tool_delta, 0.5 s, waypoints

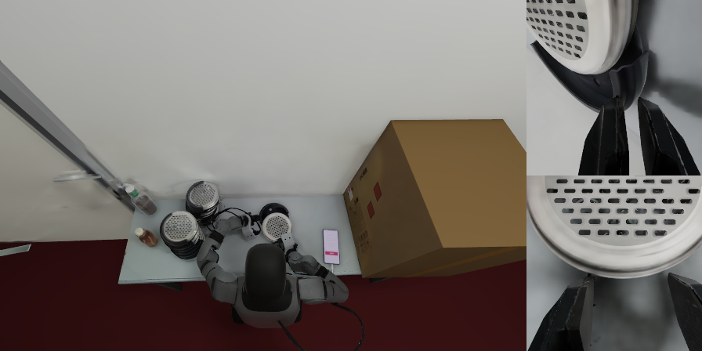R 111 1177 307, -22 73 65, 95 0 32, 50. L -14 1161 425, 58 71 40, -76 65 -4, 10. Camera 1197, 1 87 50, 100 -1 0

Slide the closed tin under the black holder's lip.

R503503502499501500499 L502502501498501500499
